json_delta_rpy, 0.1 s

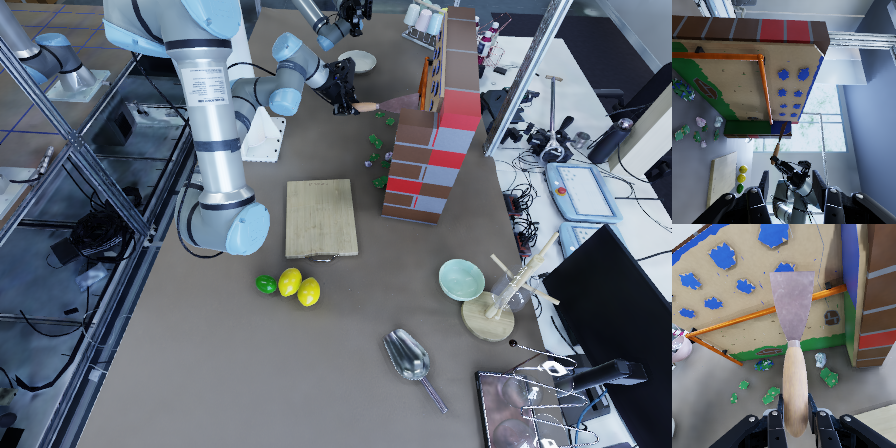R 428 -180 309, 63 24 -74, -9 -92 -38, 29. L 428 281 348, 32 -95 3, 0 4 100, 54. Camera 420 -1129 1000, -3 58 -82, 100 6 1

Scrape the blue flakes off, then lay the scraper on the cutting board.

{"right": {"position": {"x": 6.4, "y": -2.8, "z": 0.2}, "rotation": {"roll": -3.6, "pitch": -0.2, "yaw": -0.7}, "grip": 0.00}, "left": {"rotation": {"roll": 0.1, "pitch": 0.0, "yaw": -0.2}, "grip": 0.63}}
